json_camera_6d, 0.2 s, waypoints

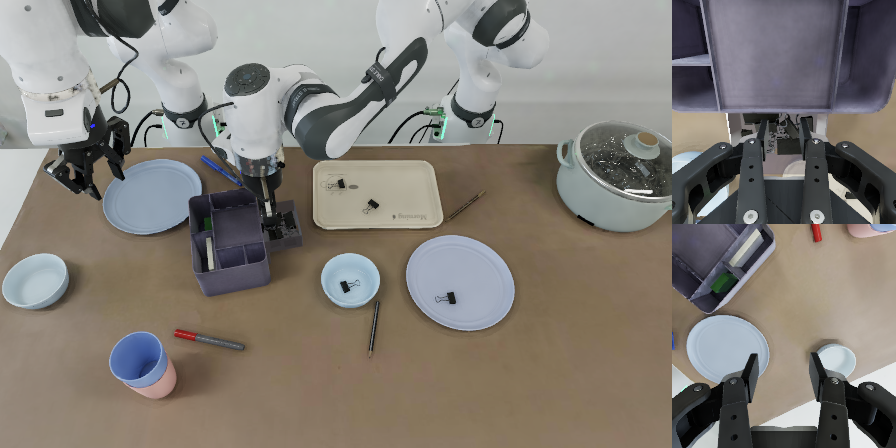R -379 -67 769, -8 59 81, -51 67 -54, 48. L -141 -17 974, -2 59 81, -23 -79 57, 33. Camera 886, 2 -58 -81
{"right": {"position": [-0.379, -0.067, 0.769], "rotation": [0.857, 0.452, -0.246, -0.509, 0.672, -0.538], "gripper": 0.048}, "left": {"position": [-0.141, -0.017, 0.974], "rotation": [-0.972, 0.176, -0.155, -0.233, -0.790, 0.567], "gripper": 0.033}}

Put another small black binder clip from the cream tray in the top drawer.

{"right": {"position": [-0.379, -0.067, 0.769], "rotation": [0.857, 0.453, -0.247, -0.510, 0.671, -0.538], "gripper": 0.049}, "left": {"position": [-0.129, -0.057, 0.964], "rotation": [-0.972, 0.178, -0.153, -0.234, -0.797, 0.557], "gripper": 0.033}}
